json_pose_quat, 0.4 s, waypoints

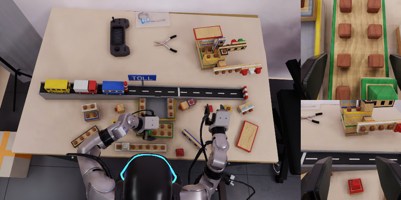R 341 -246 145, 96 1 -27, 2 -100 1, 50. L 260 -13 32, 0 -65 -76, -100 -1 1, 74. Camera 49 -6 985, 34 2 -94, 6 -100 0
{"right": {"position": [0.341, -0.246, 0.145], "rotation": [0.003, -0.795, -0.008, -0.606], "gripper": 0.050}, "left": {"position": [0.260, -0.013, 0.032], "rotation": [0.247, 0.668, -0.658, 0.246], "gripper": 0.074}}

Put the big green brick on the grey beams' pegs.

{"right": {"gripper": 0.052}, "left": {"position": [0.259, -0.014, 0.027], "rotation": [0.242, 0.669, -0.660, 0.243], "gripper": 0.034}}
